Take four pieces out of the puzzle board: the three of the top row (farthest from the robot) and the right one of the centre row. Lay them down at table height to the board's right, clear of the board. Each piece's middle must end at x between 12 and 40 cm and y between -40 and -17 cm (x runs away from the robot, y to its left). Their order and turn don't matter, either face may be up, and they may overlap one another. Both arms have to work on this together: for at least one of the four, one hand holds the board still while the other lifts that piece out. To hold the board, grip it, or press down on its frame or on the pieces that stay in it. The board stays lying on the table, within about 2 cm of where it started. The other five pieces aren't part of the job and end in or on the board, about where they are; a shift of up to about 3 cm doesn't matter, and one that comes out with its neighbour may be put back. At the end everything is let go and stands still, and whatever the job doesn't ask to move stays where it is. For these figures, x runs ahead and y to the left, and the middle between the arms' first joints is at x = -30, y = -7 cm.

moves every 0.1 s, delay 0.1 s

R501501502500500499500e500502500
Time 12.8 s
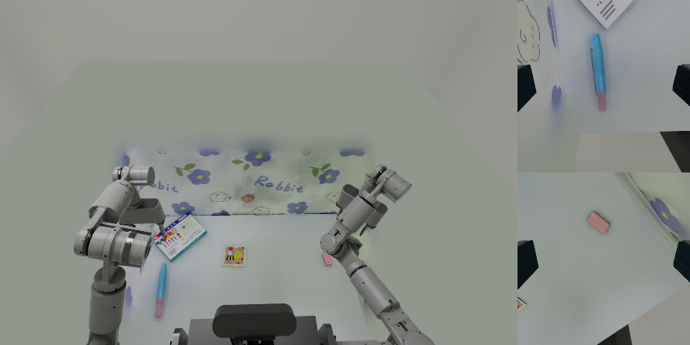C548 R595734394501600503574501433094e564701357 L399737386502600497600498503094e412637324

R503501508502498497500e500505500
R507504515505497493500e499512500
R509506523507496489500e499519499
R508508530508494486500e499525498
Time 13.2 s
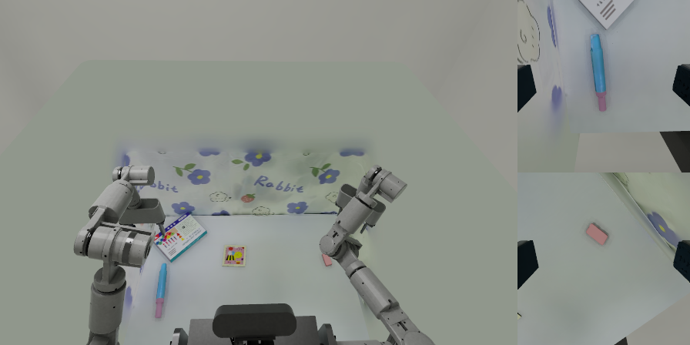C548 R598735400511599509576497435094e563706356 L399737386502600497600498503094e412637324

R505510536509491484500e499530497
R500511541510489483500e500534495
R491512545511487483500e500538492
R478515546512483483500e500541489
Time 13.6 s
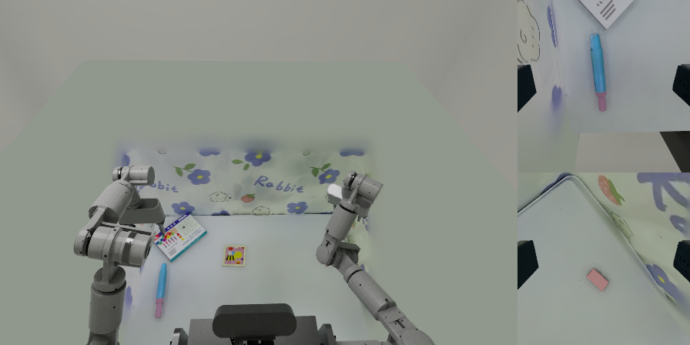C548 R598739415530592525582489443094e563718354 L399737386502600497600498503094e412637324

R464519546513480485500e500544486
R449526542512478487500e501544483
R434532535511476490500e503544480
R420540525509474493500e504543478
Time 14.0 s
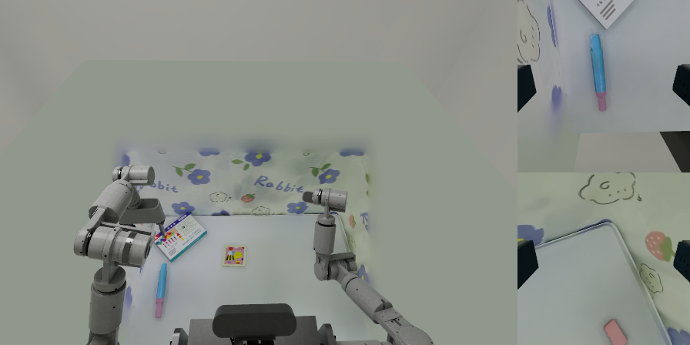C548 R576750434535576555593479469094e563738347 L399737386502600497600498503094e412637324

R409547511507472496500e504541475
R402554495505472500500e505540473
R398558479503473503500e506537472
R399559464500473505500e506533472
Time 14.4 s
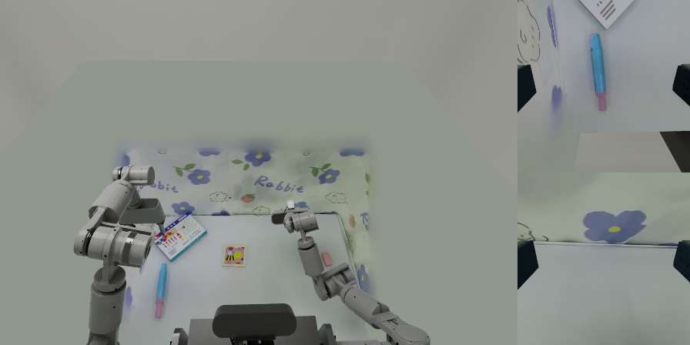C548 R535772433510570571598480506094e565754336 L399737386502600497600498503094e412637324

R405557452498475506500e506529472
R414553443497477507500e506525473
R425547439495480508500e506521476
R438539440494483507500e505517479
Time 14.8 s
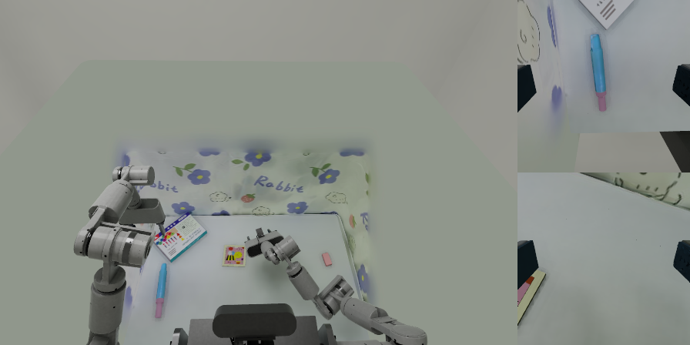C548 R502792412482572567593489536094e567765326 L399737386502600497600498503094e412637324

R452530447495487506500e504513483
R467521459496491504500e504509488
R482512476497494502500e502505494
R494505492e502502498
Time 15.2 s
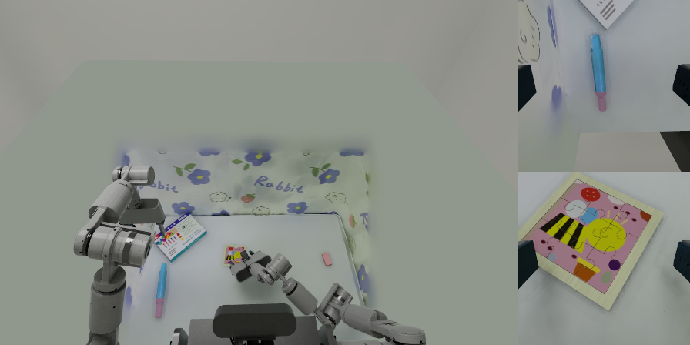C548 R484803392466574558586499551094e569770319 L399737386502600497600498503094e412637324

R499501499
hold
hold
hold
R502500500501500500460
